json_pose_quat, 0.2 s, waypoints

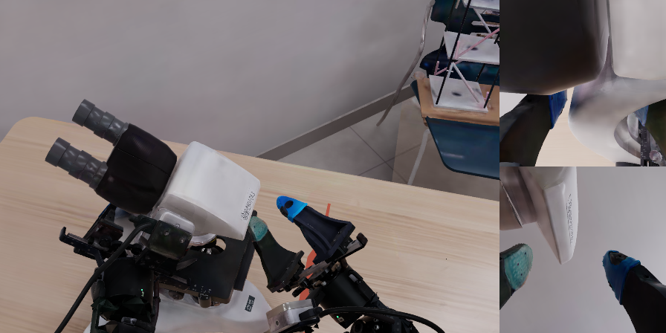R 360 54 280, 39 79 47, 1 -52 86, 52. L 349 223 251, 94 32 -13, 17 -75 -64, 43. Camera -4 -9 798, 63 15 -76, 23 -97 0
{"right": {"position": [0.360, 0.054, 0.280], "rotation": [0.093, 0.174, 0.483, 0.853], "gripper": 0.052}, "left": {"position": [0.349, 0.223, 0.251], "rotation": [0.327, -0.737, 0.141, -0.575], "gripper": 0.043}}

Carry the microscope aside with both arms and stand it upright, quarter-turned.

{"right": {"position": [0.339, 0.034, 0.255], "rotation": [0.075, 0.184, 0.507, 0.839], "gripper": 0.058}, "left": {"position": [0.342, 0.233, 0.244], "rotation": [0.335, -0.741, 0.140, -0.565], "gripper": 0.046}}
